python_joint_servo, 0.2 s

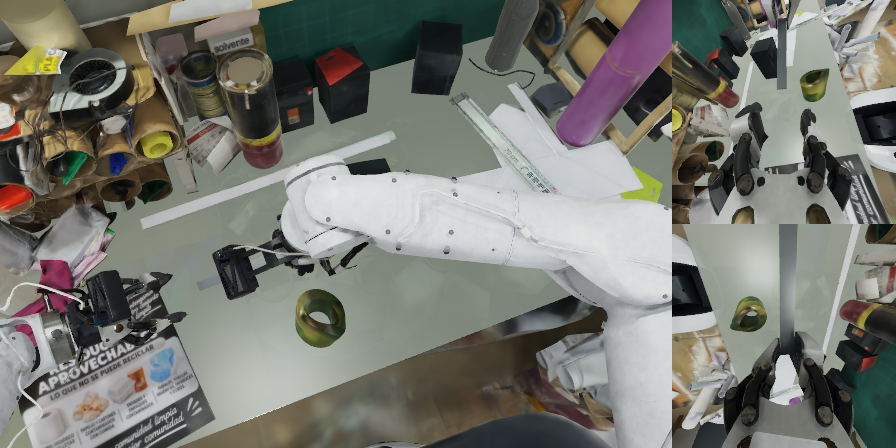R joints 24 -73 -12 -80 -4 -29 67, 498 4 269, 24 22 -95, 97 5 25, 18. L joints -23 -47 59 -68 43 -35 63, 497 195 243, 14 -94 -32, -97 -5 -25, 49. Camera 201 30 990, 40 -15 -91, -34 -94 0
right.servo_j([0.415, -1.275, -0.210, -1.395, -0.073, -0.507, 1.164])
right.gripper.move(0.018)
left.servo_j([-0.405, -0.821, 1.033, -1.191, 0.756, -0.608, 1.091])
left.gripper.move(0.049)

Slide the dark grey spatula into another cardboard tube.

right.gripper.move(0.000)
left.servo_j([-0.448, -0.834, 1.023, -1.249, 0.719, -0.604, 1.014])
left.gripper.move(0.050)
